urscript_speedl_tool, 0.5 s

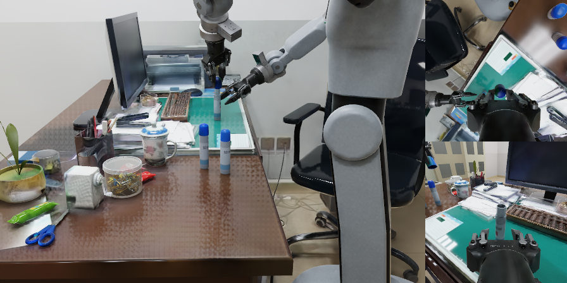R 35 399 1573, -76 42 -49, -54 0 84, 55. L 14 267 1285, 5 86 51, -76 36 -54, 27. Camera 488, 0 34 94, 100 1 0

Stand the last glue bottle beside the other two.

speedl(in_tool([0.020, -0.001, 0.058, 0.01, 0.00, 0.01]), a=5) # right
rq_move(217) # right
speedl(in_tool([0.000, 0.000, 0.000, 0.00, 0.00, -1.93]), a=5) # left
rq_move(255) # left
